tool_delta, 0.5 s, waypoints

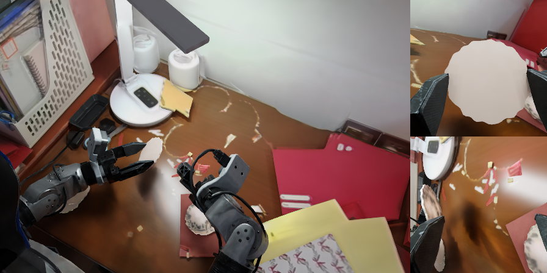R -18 678 373, -31 60 74, 64 71 -30, 81. L -128 678 433, 92 -1 38, 35 -36 -87, 67. Camera 759, 0 82 58, 100 0 0

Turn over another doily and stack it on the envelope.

R502423488572477545501 L572536510482553482488
